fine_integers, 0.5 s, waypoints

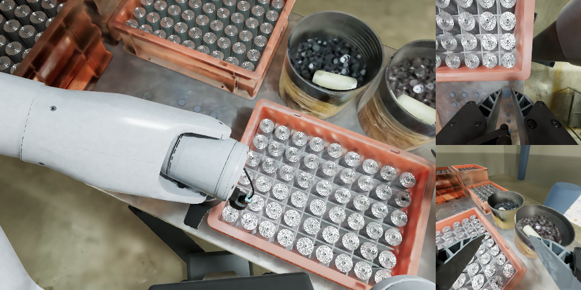R 251 -413 278, 78 28 -56, 35 -94 1, 78. L 215 23 153, 0 1 -100, -88 47 1, 17. Camera 102 7 793, 33 -2 -95, -8 -100 0
25065,-41285,27770,-26044,-4821,-13783,7840,21482,2263,15266,-16234,26893,128,1687

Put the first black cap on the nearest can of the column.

25065,-41285,27770,-26044,-4821,-13783,7840,19158,-1946,15447,-16151,26993,26,975
